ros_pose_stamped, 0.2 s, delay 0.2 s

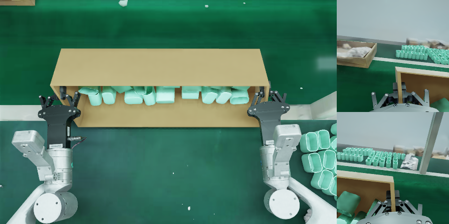R 506 -238 154, 100 4 0, 4 -99 15, 7. L 509 230 154, 100 3 -1, 3 -99 15, 7. Camera 300 -7 856, 21 -1 -98, -2 -100 1
right_pose: {position: {x: 0.5062, y: -0.2380, z: 0.1538}, orientation: {x: 0.704, y: 0.067, z: 0.706, w: 0.040}}
right_gripper: {position: 0.0070}
left_pose: {position: {x: 0.5094, y: 0.2302, z: 0.1539}, orientation: {x: 0.706, y: 0.067, z: 0.703, w: 0.043}}
left_gripper: {position: 0.0065}

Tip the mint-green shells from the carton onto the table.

right_pose: {position: {x: 0.4623, y: -0.2386, z: 0.1316}, orientation: {x: 0.800, y: 0.052, z: 0.595, w: 0.064}}
right_gripper: {position: 0.0000}
left_pose: {position: {x: 0.4663, y: 0.2303, z: 0.1359}, orientation: {x: 0.796, y: 0.052, z: 0.599, w: 0.064}}
left_gripper: {position: 0.0000}
